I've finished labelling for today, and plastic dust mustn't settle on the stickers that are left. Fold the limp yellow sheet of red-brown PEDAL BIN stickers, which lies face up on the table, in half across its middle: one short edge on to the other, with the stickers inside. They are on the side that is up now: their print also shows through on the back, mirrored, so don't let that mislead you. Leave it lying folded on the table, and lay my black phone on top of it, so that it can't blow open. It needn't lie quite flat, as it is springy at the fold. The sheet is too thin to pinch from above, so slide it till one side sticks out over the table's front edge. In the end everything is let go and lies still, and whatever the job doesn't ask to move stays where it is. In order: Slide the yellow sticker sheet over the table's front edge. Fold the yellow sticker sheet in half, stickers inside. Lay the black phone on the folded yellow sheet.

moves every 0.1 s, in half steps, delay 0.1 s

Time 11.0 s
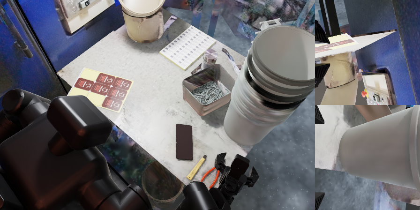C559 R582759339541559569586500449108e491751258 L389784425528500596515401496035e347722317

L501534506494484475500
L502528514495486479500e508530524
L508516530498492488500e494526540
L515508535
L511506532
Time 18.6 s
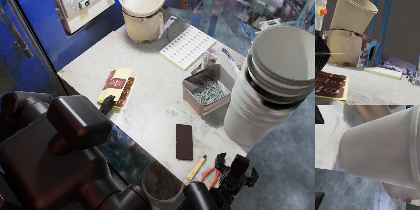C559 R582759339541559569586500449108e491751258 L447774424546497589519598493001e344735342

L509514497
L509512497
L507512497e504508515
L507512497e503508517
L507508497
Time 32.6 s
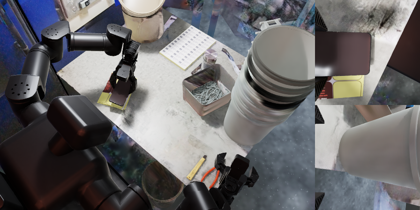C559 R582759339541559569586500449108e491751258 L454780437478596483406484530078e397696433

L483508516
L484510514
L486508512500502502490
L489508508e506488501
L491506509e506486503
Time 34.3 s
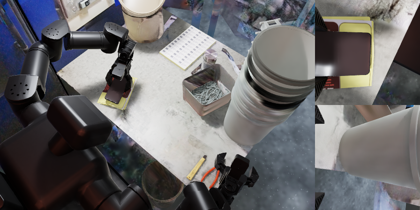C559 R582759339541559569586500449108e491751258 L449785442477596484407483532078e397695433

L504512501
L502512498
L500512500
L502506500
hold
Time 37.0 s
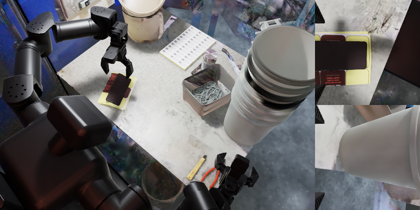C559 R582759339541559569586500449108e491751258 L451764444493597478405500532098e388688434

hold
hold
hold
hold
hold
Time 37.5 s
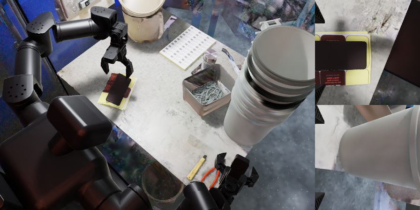C559 R582759339541559569586500449108e491751258 L451764444493597478405500532098e388688434

hold
hold
hold
hold
hold
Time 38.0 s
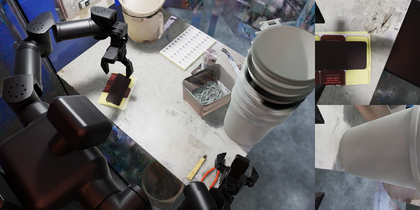C559 R582759339541559569586500449108e491751258 L451764444493597478405500532098e388688434

done
